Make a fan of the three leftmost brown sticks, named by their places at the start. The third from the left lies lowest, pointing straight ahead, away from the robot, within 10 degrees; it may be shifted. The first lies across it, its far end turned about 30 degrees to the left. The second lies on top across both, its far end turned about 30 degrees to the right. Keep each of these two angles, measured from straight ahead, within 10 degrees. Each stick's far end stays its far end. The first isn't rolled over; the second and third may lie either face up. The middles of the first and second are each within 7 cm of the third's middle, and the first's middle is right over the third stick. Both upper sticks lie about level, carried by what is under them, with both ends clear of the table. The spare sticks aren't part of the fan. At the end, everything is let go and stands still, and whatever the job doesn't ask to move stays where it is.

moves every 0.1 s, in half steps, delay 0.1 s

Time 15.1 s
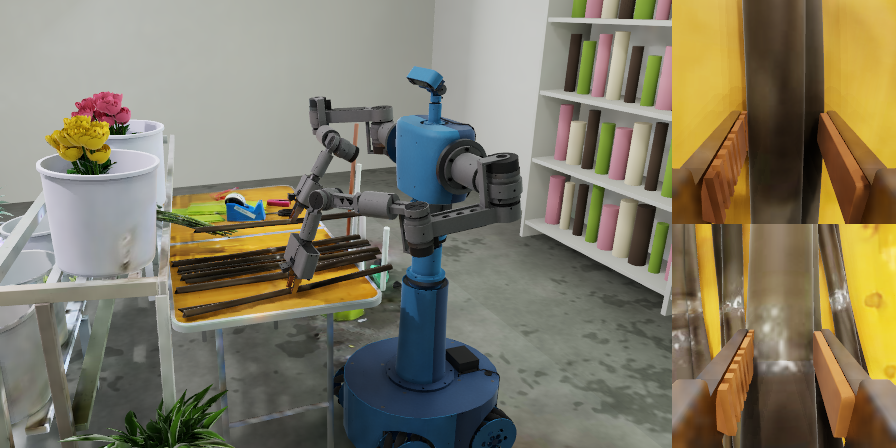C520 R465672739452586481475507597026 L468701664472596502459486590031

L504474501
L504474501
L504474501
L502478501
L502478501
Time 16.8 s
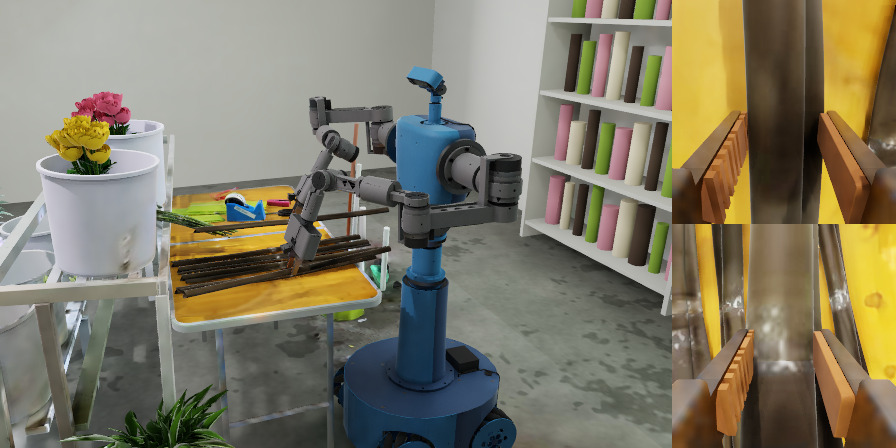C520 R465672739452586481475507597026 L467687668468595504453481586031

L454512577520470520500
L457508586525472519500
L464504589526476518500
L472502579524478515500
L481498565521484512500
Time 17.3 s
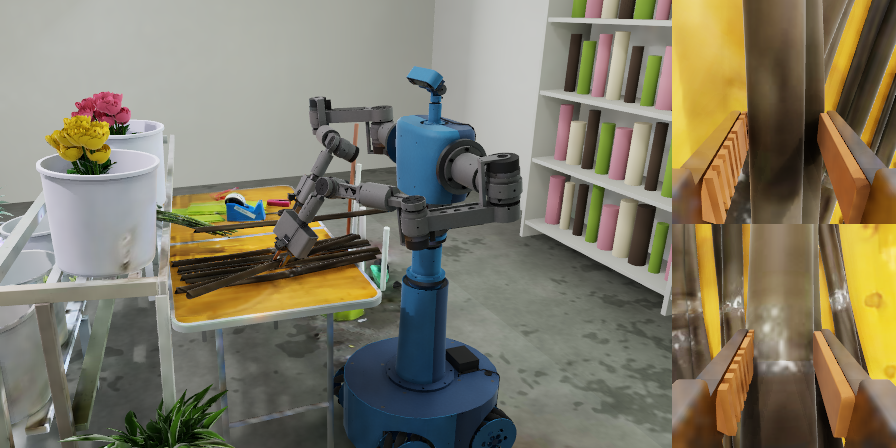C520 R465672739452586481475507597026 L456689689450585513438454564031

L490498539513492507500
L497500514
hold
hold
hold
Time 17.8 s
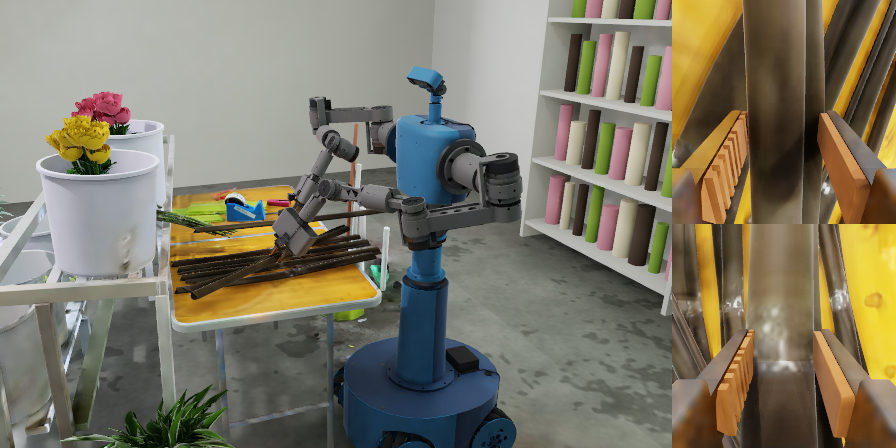C520 R465672739452586481475507597026 L454689696445582516437447556031

hold
L500512500
L500524500
L499528502
L499522502
L502518501
L502520501
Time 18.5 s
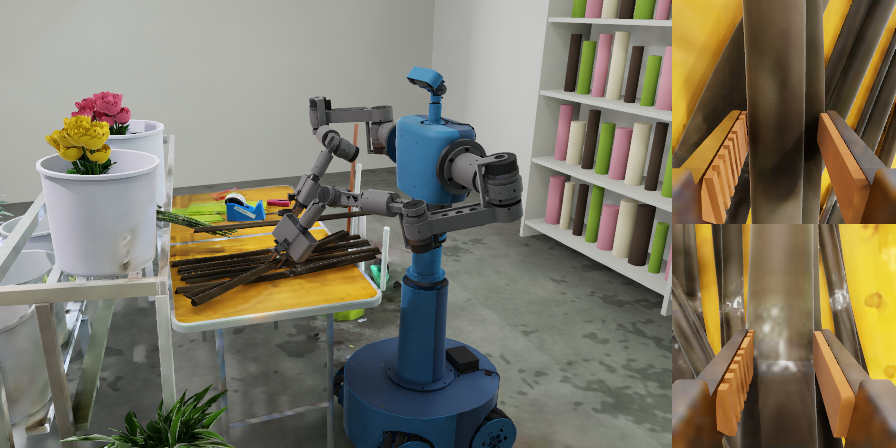C520 R465672739452586481475507597026 L454694696445582516437446556031

L500518500
L500512500
L500506500
hold
L500500500500500500514
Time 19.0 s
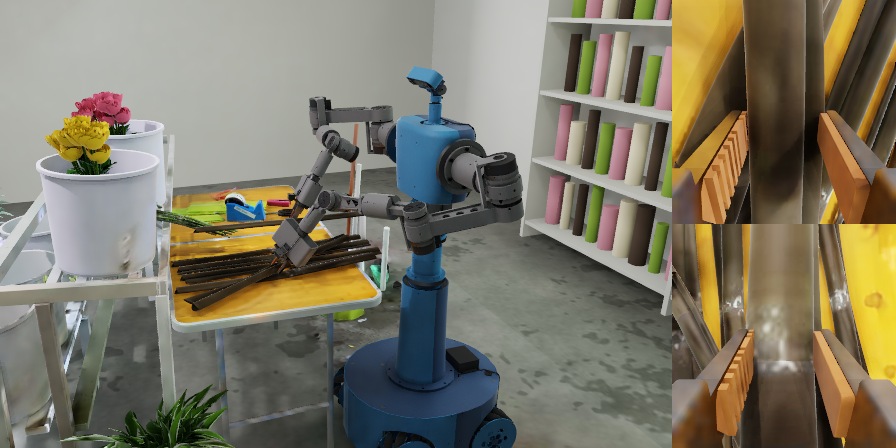C520 R465672739452586481475507597026 L454697696445582516437446556031

L500500500500500500511
hold
hold
hold
hold
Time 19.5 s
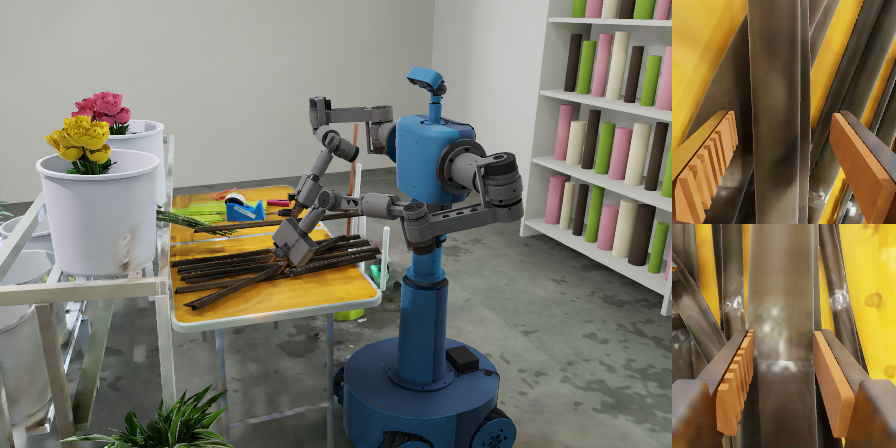C520 R465672739452586481475507597026 L454697696445582516437446556042

L504490499500500500509
L511478498500500500509
L513476494
L508480494
L506480496500500500505
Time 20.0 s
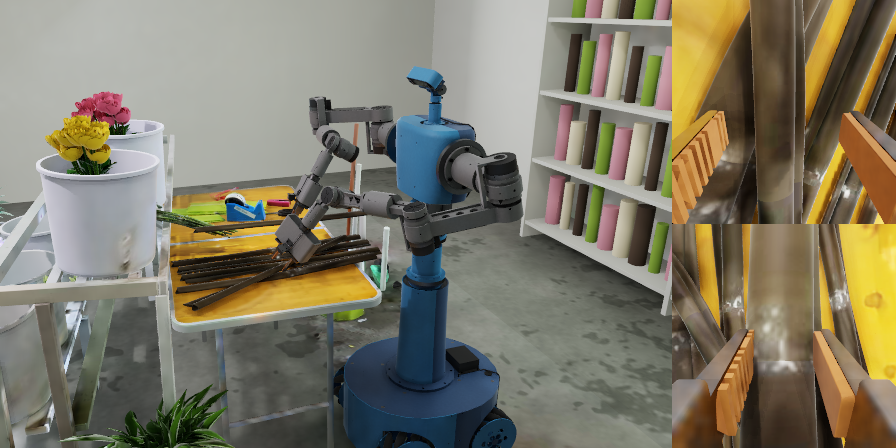C520 R465672739452586481475507597026 L456694697445582517437446556051

L503474497500500500505
L503472499
L503474499
L503474497
L503480499
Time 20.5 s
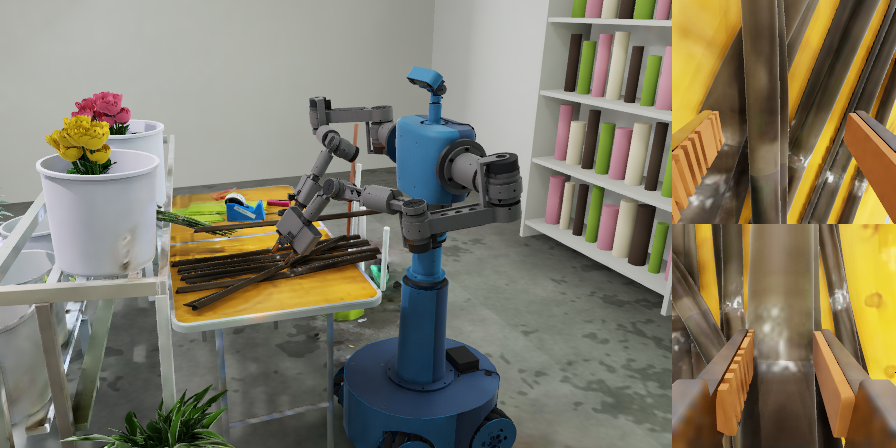C520 R465672739452586481475507597026 L457687696445582517437446556056

L500492500
hold
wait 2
L501498492498502499500
L504494472496504499500
L507488443492508499500
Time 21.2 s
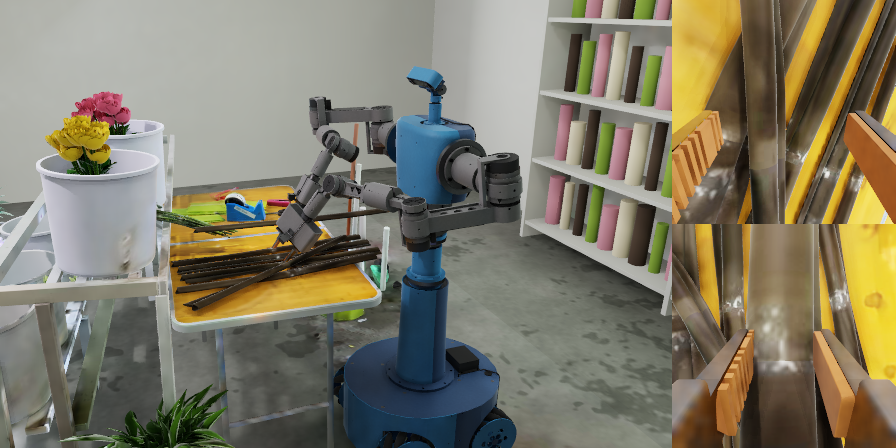C520 R465672739452586481475507597026 L458684694446582517438448558056

L512484417486512497500
L519478399484514497500
L531472388484516497500
L543468379483518494500
L557464382481520493500
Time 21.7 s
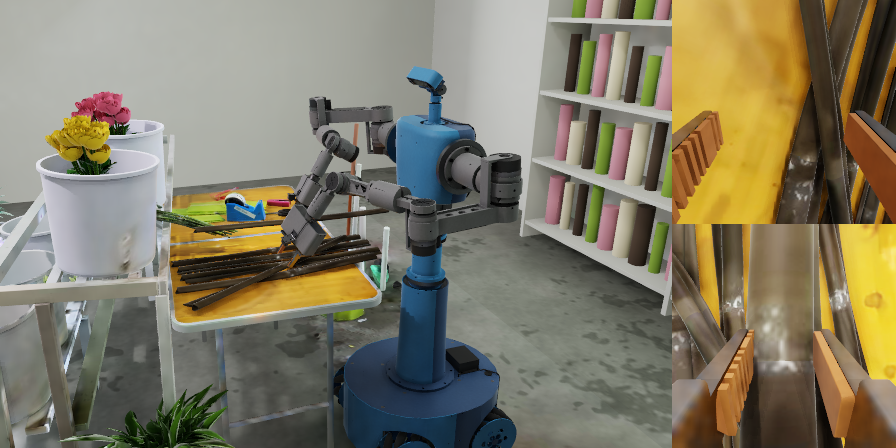C520 R465672739452586481475507597026 L465679670451586513446458573056

L569464389483520494500
L577466398485520495500
L578470411486520493500
L575476427487518493500
L567482443491514497500
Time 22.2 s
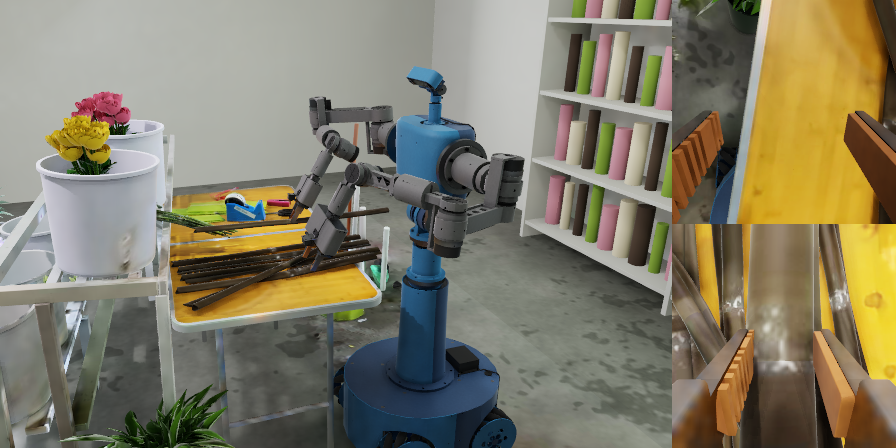C520 R465672739452586481475507597026 L485670644458591508461474588056

L553486459492510497500
L529492478497506497500
L509498493
hold
hold
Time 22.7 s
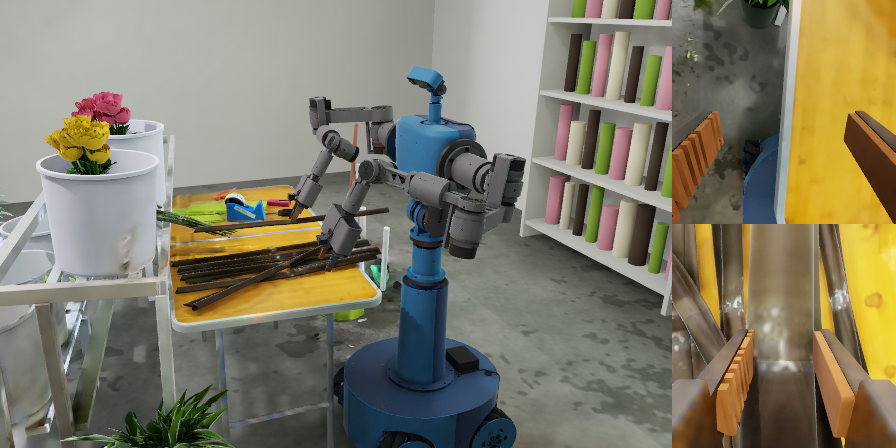C520 R465672739452586481475507597026 L494668637461592507467479592056

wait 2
R499500497
R491502488500504500500
R483506475500506500500
R477510462498508499500
R474514453498512499500
R473516444498514499500
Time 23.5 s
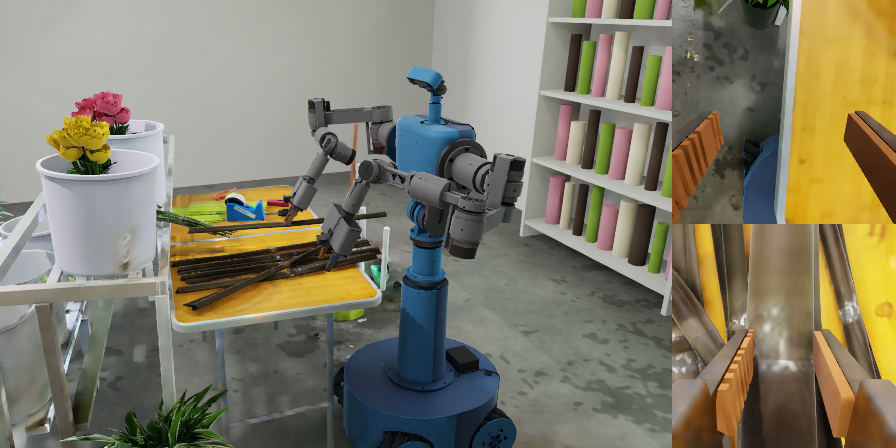C520 R460673733451586484482508598026 L494668637461592507467479592056

R476518436496514501500
R477520432496514501500
R484522433496516499500
R490522433498516499500
R496522435498516499500
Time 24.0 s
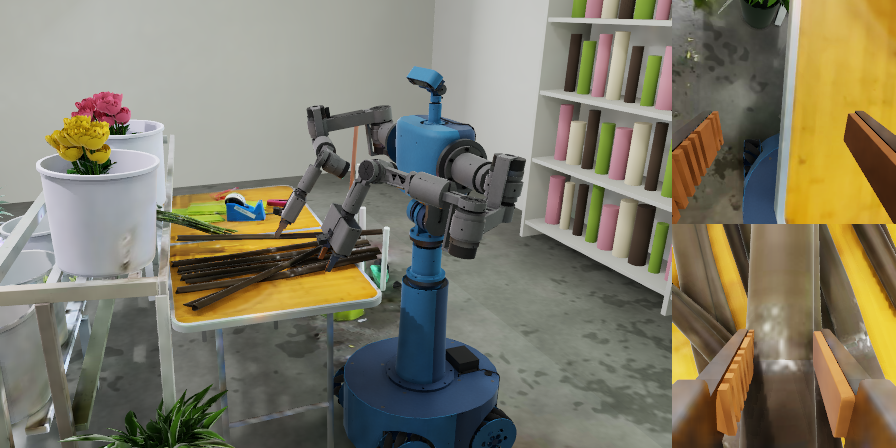C520 R453678717449585489498511599026 L494668637461592507467479592056

R503520437498516499500
R507518443498514499500
R513516452497514501500
R514514460497514501500
R516512466498510499500
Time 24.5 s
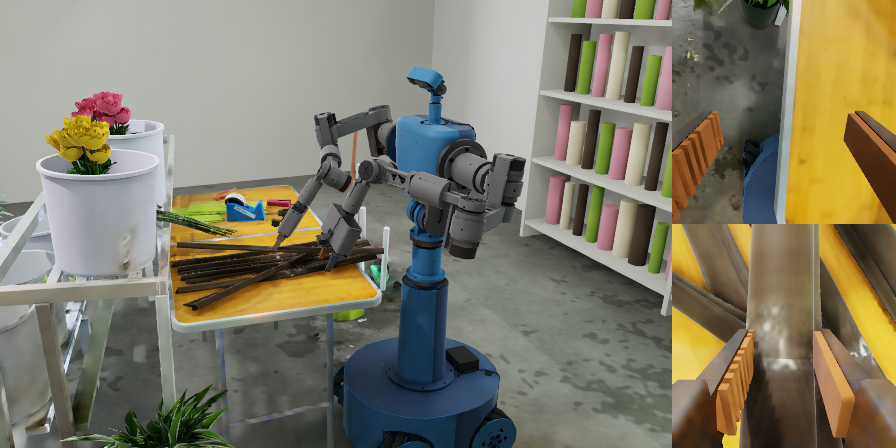C520 R453684703448585496513513598026 L494668637461592507467479592056

R516510474500508500500
R513506481500506500500
R508502488
R504500495
hold
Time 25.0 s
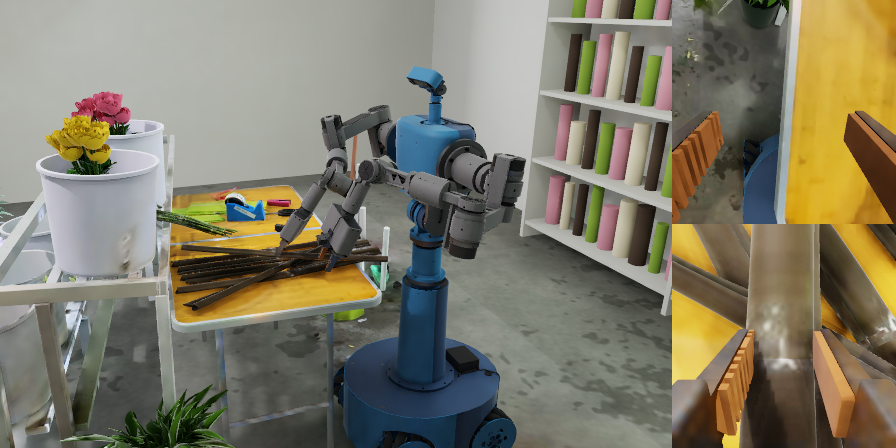C520 R456685698447585498519513597026 L494668637461592507467479592056

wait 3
R493510502
R486520504
R484524503
R489518502
R484510503
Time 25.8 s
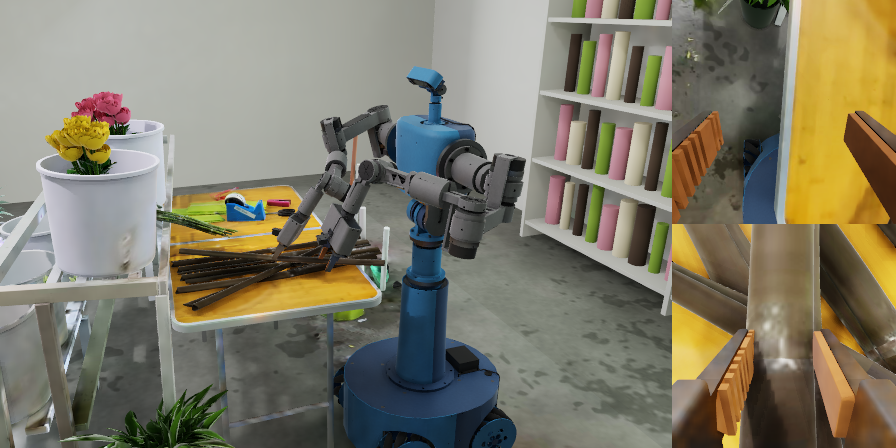C520 R454689698447585498519514597026 L494668637461592507467479592056

R477508505
R475510504
R482506502
R496508501
R500514500
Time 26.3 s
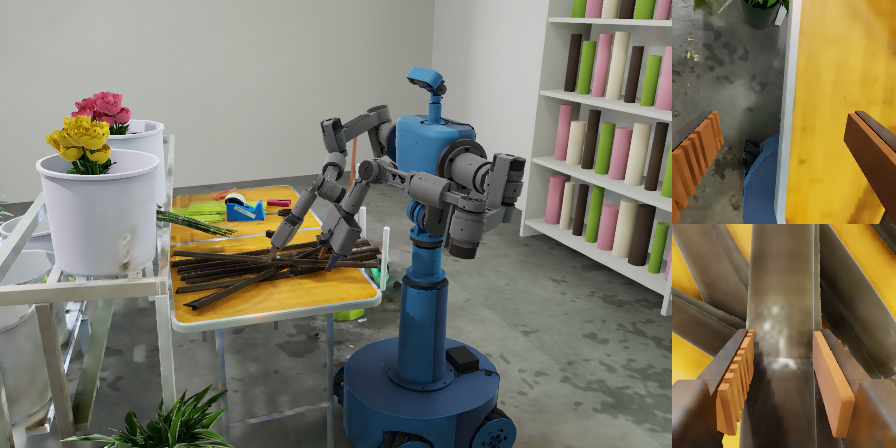C520 R449691699447585498519513597026 L494668637461592507467479592056

R500514500
R500512500
R500506500
hold
R501500498500500500514
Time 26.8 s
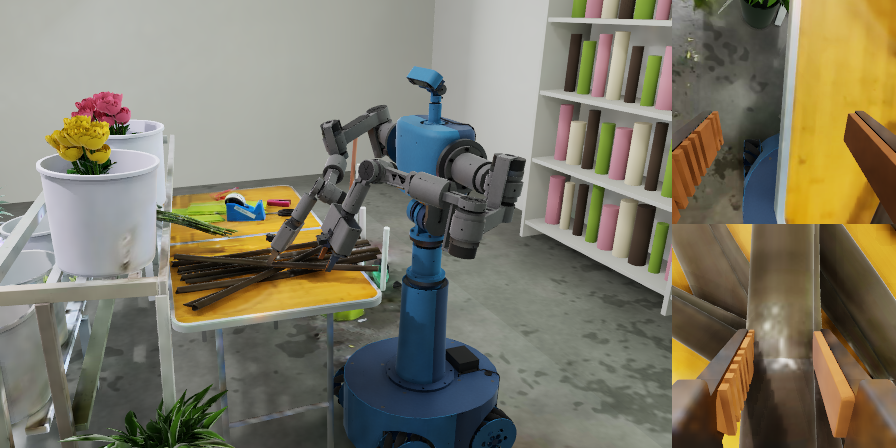C520 R449694699448585498519513597026 L494668637461592507467479592056

R500500500500502500511
hold
hold
hold
hold
R504490499500500500508
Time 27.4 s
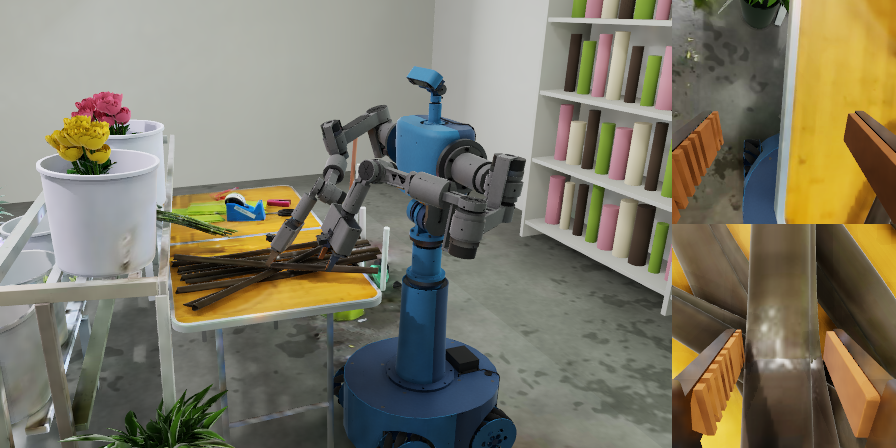C520 R449694699448585499519513597037 L494668637461592507467479592056

R511478500500500500508
R513474500
R508480501
R504480501500500500506
R502474501500500500506
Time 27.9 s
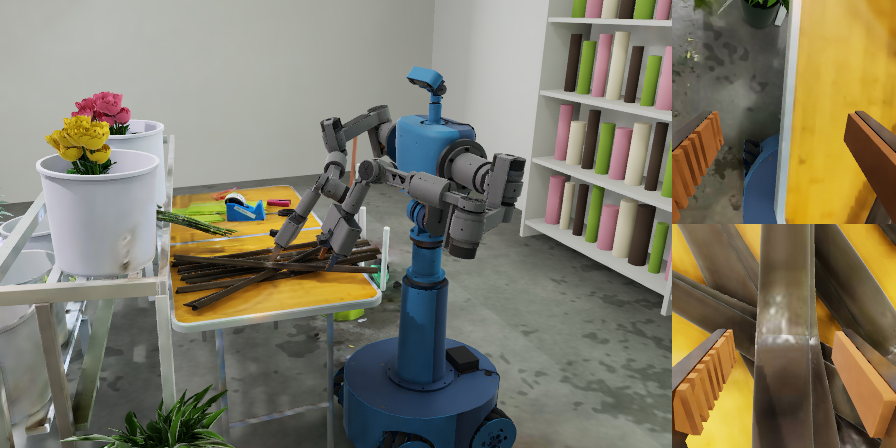C520 R452689698448585498519513597049 L494668637461592507467479592056

R502472501
R504472501
R504472501
R502480501
R500492500
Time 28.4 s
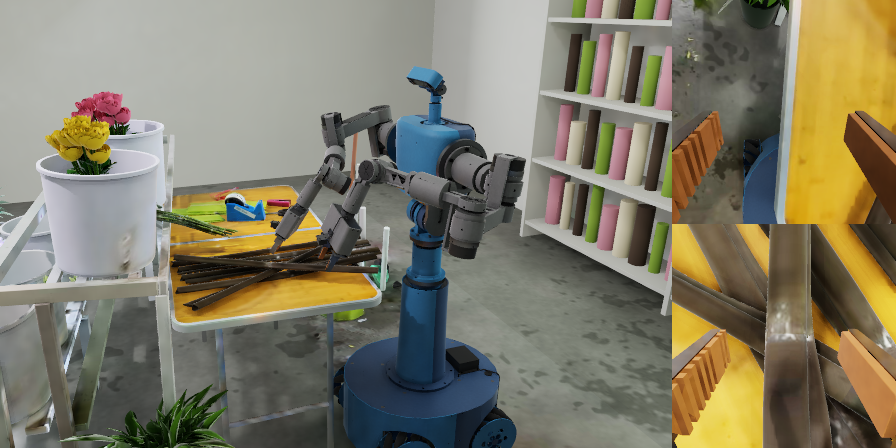C520 R453682699448585498519513597050 L494668637461592507467479592056

hold
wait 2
R497500503
R490498511500496500500
R484492522499494497500
R475488536499492497500
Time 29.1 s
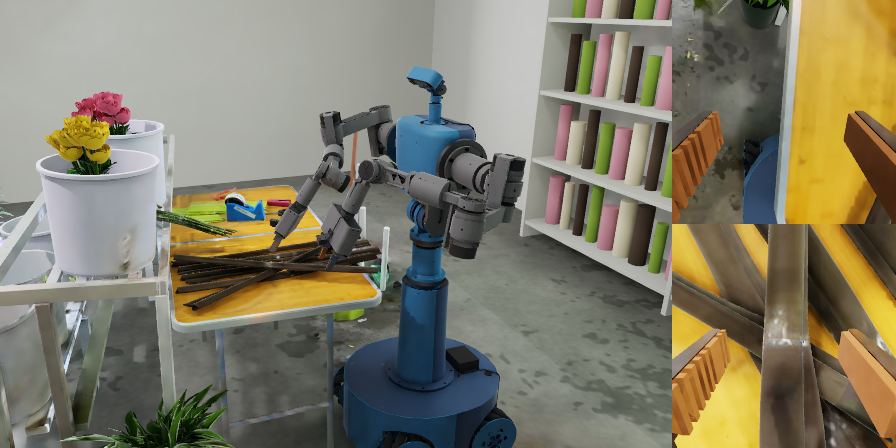C520 R452681700448585497517513598050 L494668637461592507467479592056

R473486546501490498500
R475482557499488496500
R480478567499486496500
R486476576499486496500
R495474579499486496500
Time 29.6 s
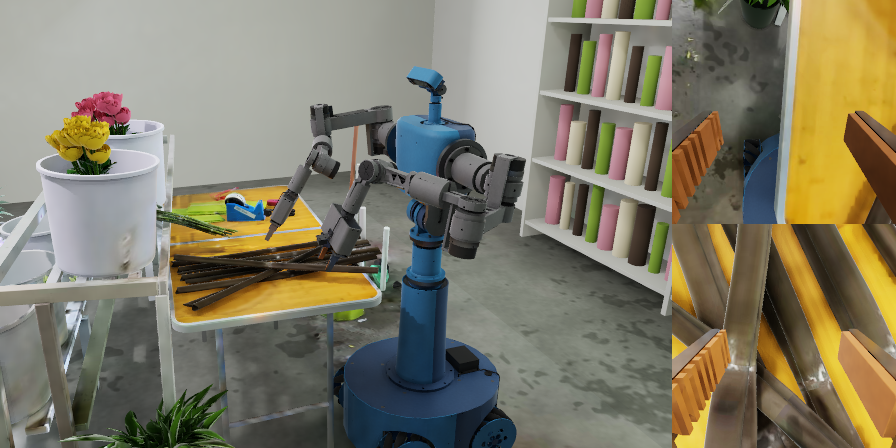C520 R447677714452587491505513599050 L494668637461592507467479592056

R505474582501486498500
R514476579501486498500
R520480575499486496500
R523482566499488496500
R523486555501492498500
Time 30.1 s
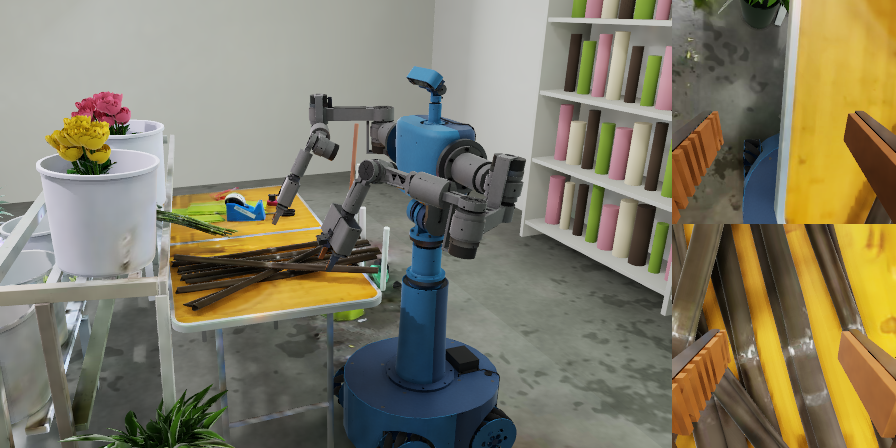C520 R451670735457589484491513599050 L494668637461592507467479592056

R520490539500494500500
R513494524
R503498510
hold
hold
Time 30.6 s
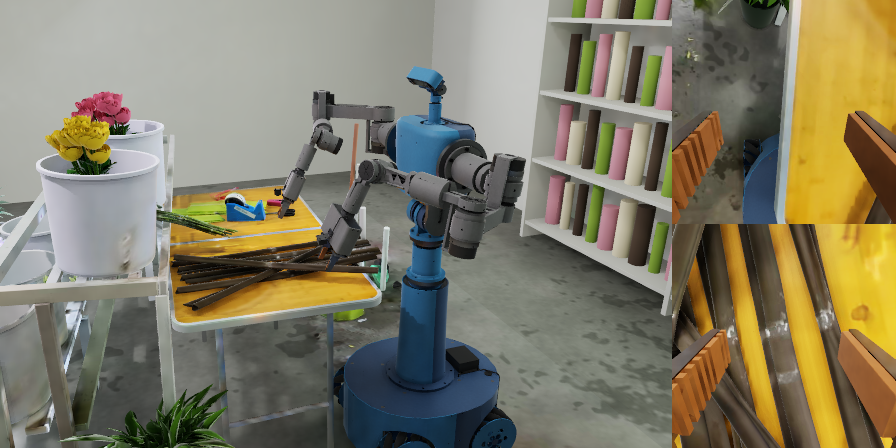C520 R455669742458589482487513598050 L494668637461592507467479592056

hold
hold
hold
hold
hold
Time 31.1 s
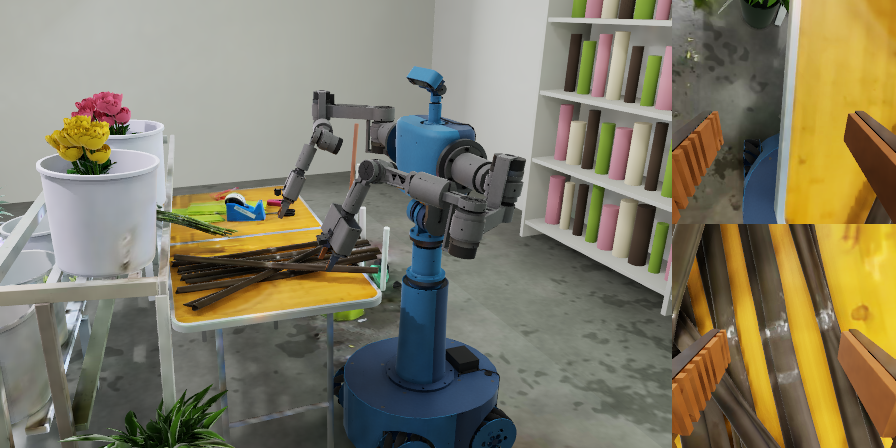C520 R455669742458589482487513598050 L494668637461592507467479592056

hold
hold
hold
hold
hold
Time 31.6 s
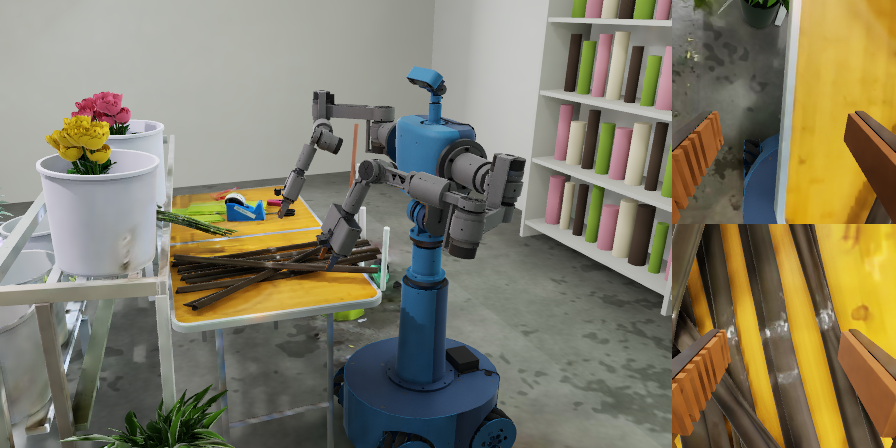C520 R455669742458589482487513598050 L494668637461592507467479592056

hold
hold
hold
hold
hold
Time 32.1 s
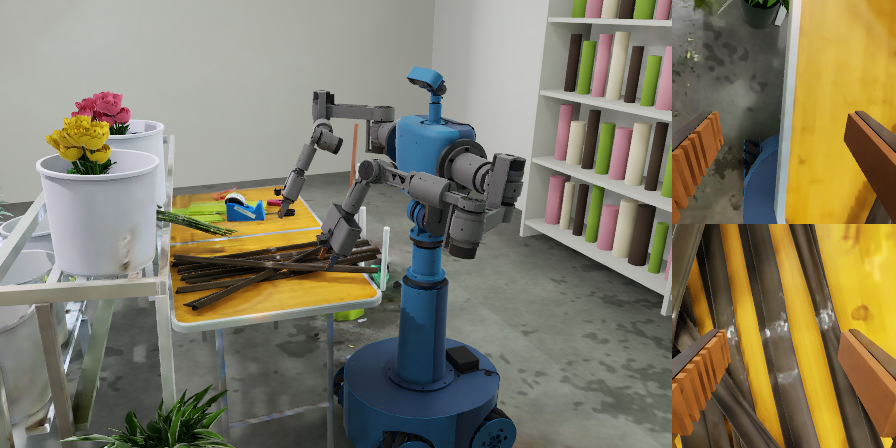C520 R455669742458589482487513598050 L494668637461592507467479592056

done
